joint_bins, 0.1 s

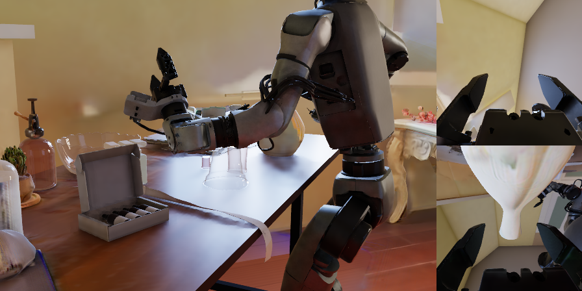R joints 11 -63 22 17 -100 55 -72, 178 -223 165, 57 82 -1, -82 57 1, 81. L joints -23 30 42 32 -97 77 -58, 275 251 254, 60 -30 74, -60 45 66, 81. Camera -380 1044 308, 53 -82 -21, -84 -54 1

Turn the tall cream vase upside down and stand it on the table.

128 127 130 123 124 128 136 255 128 128 128 128 128 128 128 255
